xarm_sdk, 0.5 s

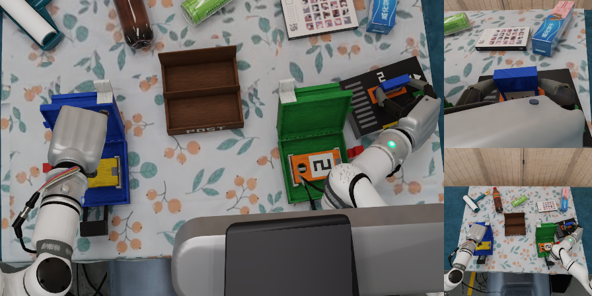R 494 -369 81, 85 32 -43, 27 -95 -16, 54, tips -9 66 129, -8 140 137, -14 92 79, -32 91 75, -51 96 71. L 405 200 158, 0 2 -100, 98 -19 0, 78, tips -4 50 136, -4 145 145, 8 87 85, 26 89 81, 44 95 78. Camera 203 -7 1102, 19 -1 -98, -8 -100 0
right.set_servo_cartesian([494.5, -368.7, 81.3, -159.5, -62.7, -2.4])
right.set_gripper_position(480)
right.move_thumb(-8.5, 66.0, 129.4)
right.move_index(-7.9, 140.2, 136.6)
right.move_middle(-14.4, 91.5, 79.4)
right.move_ring(-32.2, 91.1, 74.6)
right.move_little(-51.3, 96.2, 71.4)
left.set_servo_cartesian([405.0, 199.5, 158.2, -180.0, -1.1, 78.8])
left.set_gripper_position(692)
left.move_thumb(-3.8, 50.2, 136.1)
left.move_index(-3.6, 145.3, 144.6)
left.move_middle(8.0, 86.9, 85.5)
left.move_ring(25.6, 88.6, 80.8)
left.move_little(44.2, 95.0, 78.0)

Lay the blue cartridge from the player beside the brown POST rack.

right.set_servo_cartesian([494.5, -368.7, 106.1, -159.6, -62.6, -2.3])
right.set_gripper_position(79)
left.set_servo_cartesian([404.9, 199.5, 158.0, -180.0, -1.1, 78.8])
left.set_gripper_position(747)
left.move_thumb(-3.8, 50.5, 136.1)
left.move_index(-3.5, 145.0, 144.6)
